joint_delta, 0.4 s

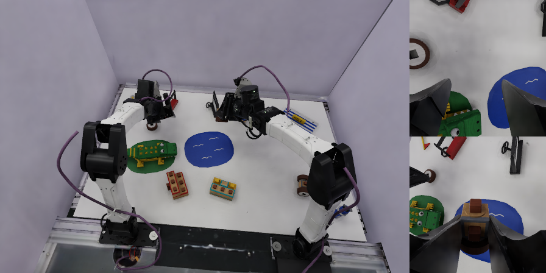R joints 31 109 88 -12 -4 22, 449 0 203, 68 50 -53, 33 -86 -38, 31. L joints -3 109 79 -19 10 -22, 477 249 109, 62 -20 -76, 15 -92 36, 73. Camera -135 50 882, 56 2 -83, 7 -100 3

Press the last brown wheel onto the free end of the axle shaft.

R495469436597467358469 L522614655331405542501
